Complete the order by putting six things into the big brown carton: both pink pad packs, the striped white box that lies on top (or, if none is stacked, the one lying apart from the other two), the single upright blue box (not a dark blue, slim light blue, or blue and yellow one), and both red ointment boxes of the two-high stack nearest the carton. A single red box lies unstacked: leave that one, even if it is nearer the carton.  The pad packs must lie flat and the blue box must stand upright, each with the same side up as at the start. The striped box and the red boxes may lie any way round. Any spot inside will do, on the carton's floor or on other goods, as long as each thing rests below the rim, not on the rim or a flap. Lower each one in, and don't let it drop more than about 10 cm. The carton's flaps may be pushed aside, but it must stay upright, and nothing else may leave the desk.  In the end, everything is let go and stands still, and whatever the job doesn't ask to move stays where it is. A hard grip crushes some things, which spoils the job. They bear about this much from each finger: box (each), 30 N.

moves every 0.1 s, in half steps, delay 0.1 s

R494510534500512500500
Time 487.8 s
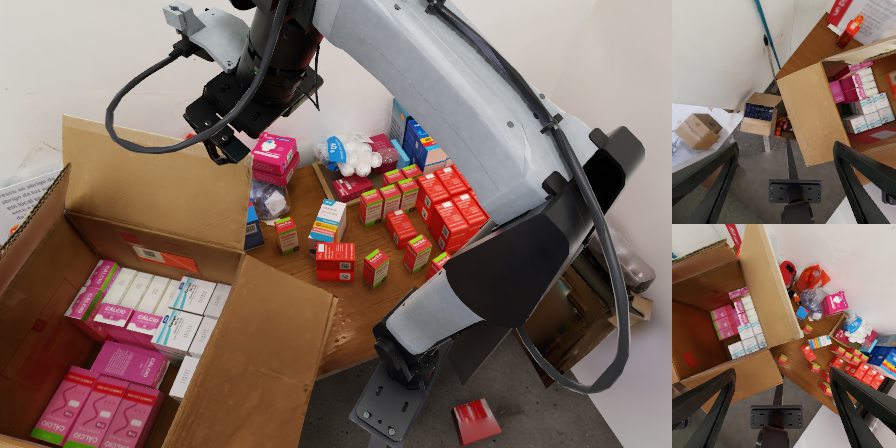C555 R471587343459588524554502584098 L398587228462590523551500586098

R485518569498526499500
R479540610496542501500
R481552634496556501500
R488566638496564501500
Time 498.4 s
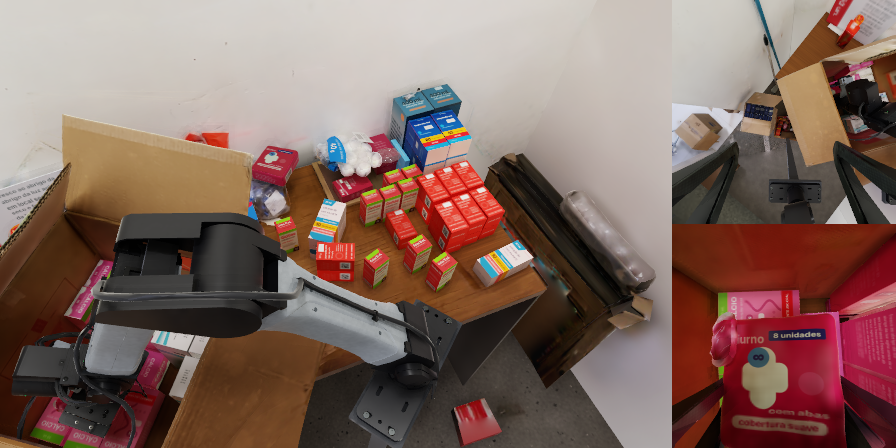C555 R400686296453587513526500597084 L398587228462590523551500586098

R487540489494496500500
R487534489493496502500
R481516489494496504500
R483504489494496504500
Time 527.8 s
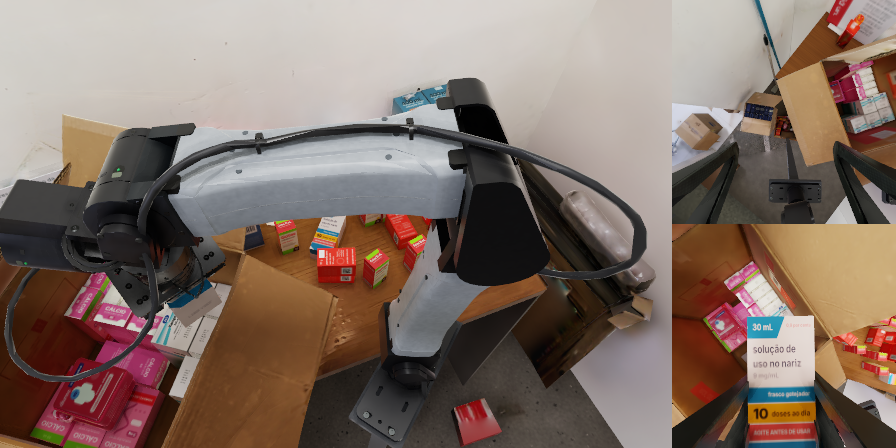C555 R442616311472590533574498567050 L398587227462590523551500586098

R404560425501458503500
R431590422499456502500
R470618423499458497500
R499644427499460491500
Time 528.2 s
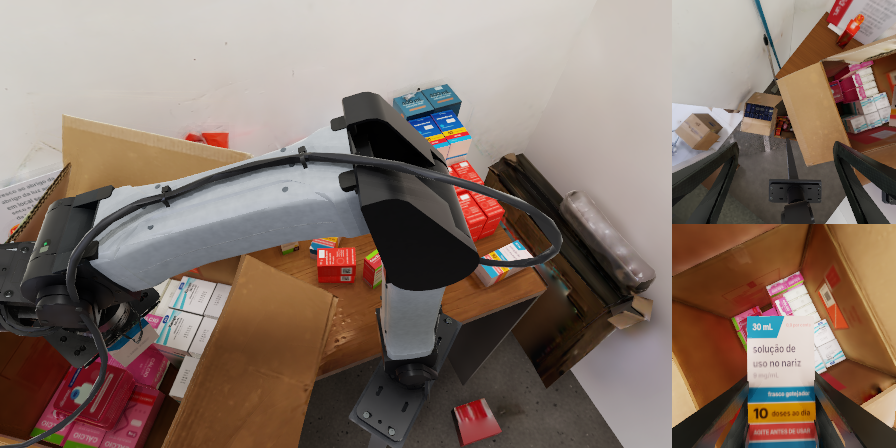C555 R426626301461588529561501579050 L398587227462590523551500586098

R494650436500460489500
R480646444502460490500
R441616470502460490500
R412590489500462489500
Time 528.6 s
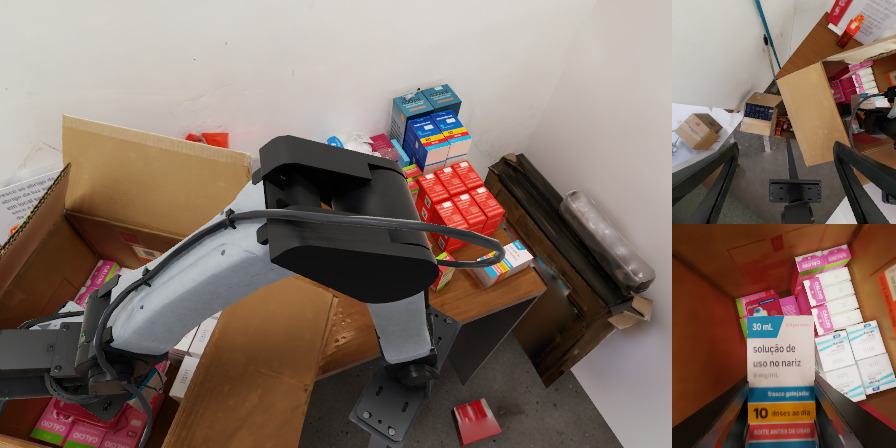C555 R421651293457588522545500589050 L398587227462590523551500586098

R390552503498464495500
R374516514495470502500
R395508509496476505500
R419516500496480505500
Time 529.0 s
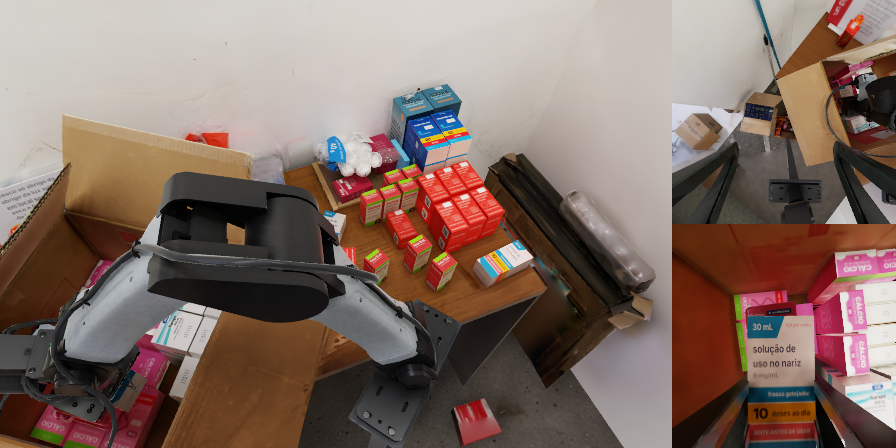C555 R406663295460590517532497595050 L398587227462590523551500586098

R451532493496484501500
R462536493495488502500
R472530494495492502500
R477522494494494504500
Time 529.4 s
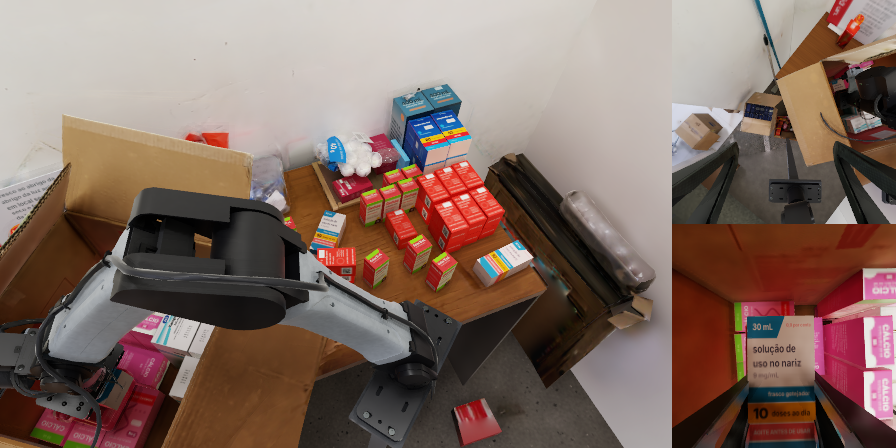C555 R400671296460590514526497597050 L398587227462590523551500586098

R479508492494496504500
R484506492495496502500
R488504491496496501500
R490502492
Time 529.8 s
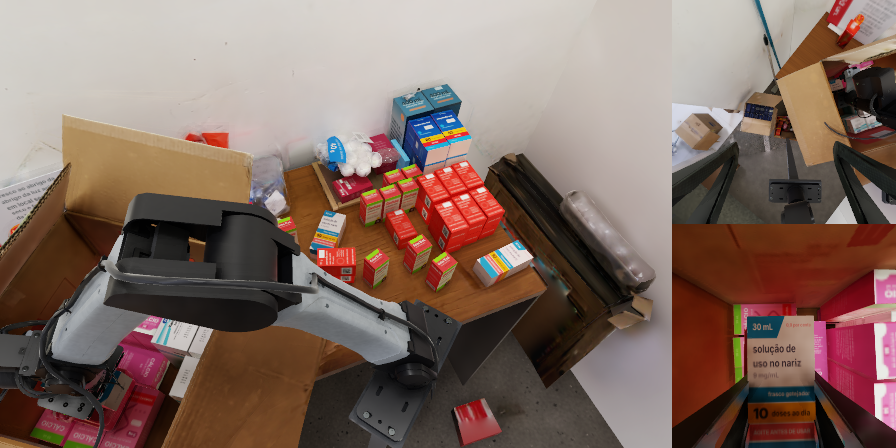C555 R399672296458590514525497597050 L398587227462590523551500586098

R490500492
R490500492
R490500492
R494500494
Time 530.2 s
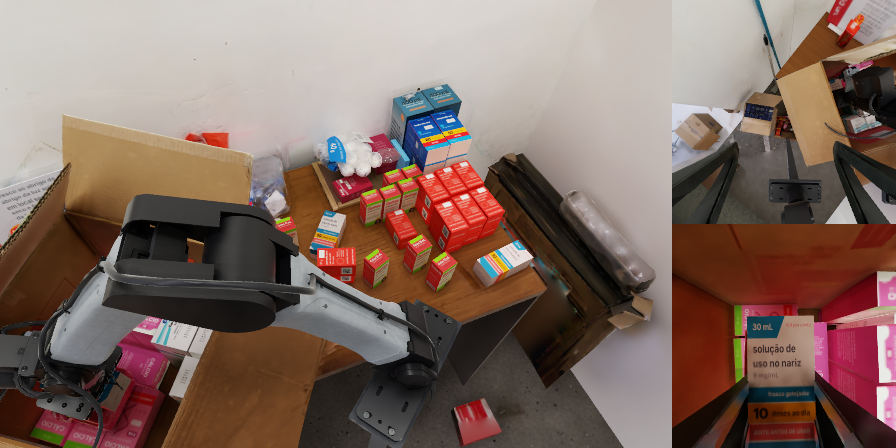C555 R398672296457590513525498597050 L398587227462590523551500586098

R498498495
hold
hold
hold
